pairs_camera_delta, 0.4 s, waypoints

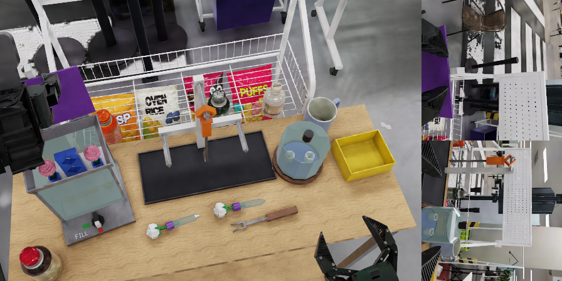R 263 157 866, -34 -83 44, 94 -32 13, 94. L -332 -110 764, -31 -43 85, 95 -23 23, 46. Camera 1088, 0 -48 -88

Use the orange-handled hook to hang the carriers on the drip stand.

L: position x=+23 y=+36 z=-18 rotation rx=+0.3 ry=-13.6 rz=+22.6 grip=+2
